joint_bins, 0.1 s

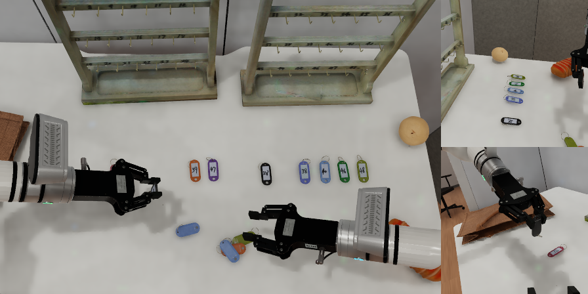R joints 4 90 -113 -77 123 63 -89, 278 -86 167, 20 91 -36, 92 -30 -25, 36. L joints -29 -92 113 52 -120 -71 98, 345 82 170, 10 -86 -50, -99 -15 7, 21. Camera 151 3 866, 36 -5 -93, -2 -100 4

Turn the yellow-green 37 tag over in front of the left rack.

131 124 125 122 121 123 134 149 125 129 130 128 135 131 134 64
